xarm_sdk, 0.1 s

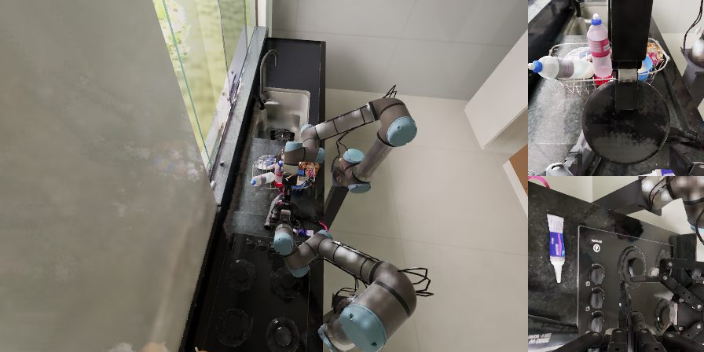R 359 -11 488, 0 71 -71, 0 71 71, 8. L 360 35 451, 0 -71 -71, -100 0 0, 88. Camera 383 614 1640, 8 -57 -82, -99 -14 0
right.set_servo_cartesian([358.5, -11.2, 487.8, 135.0, -0.2, -179.9])
right.set_gripper_position(73)
left.set_servo_cartesian([360.0, 34.8, 451.1, 180.0, -45.1, -90.1])
left.set_gripper_position(850)

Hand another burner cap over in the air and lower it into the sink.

right.set_servo_cartesian([363.2, -84.8, 528.0, 134.9, 0.2, -179.9])
right.set_gripper_position(3)
left.set_servo_cartesian([357.0, 99.1, 488.6, 180.0, -42.7, -90.1])
